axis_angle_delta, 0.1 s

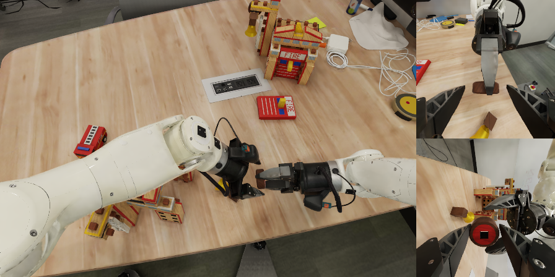R 385 -245 114, 26 93 -26, 7 25 97, 51. L 388 -231 121, -20 -68 -70, -96 27 1, 81. Camera 171 -46 744, 50 -12 -86, -24 -97 0

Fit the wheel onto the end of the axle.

right position: 0.0 0.0 0.0; rotation: 0.66 -0.70 0.26 0.2; gripper: 1.0
left position: -0.2 -0.6 -0.7; rotation: 0.42 -0.91 -0.01 0.2; gripper: 8.0
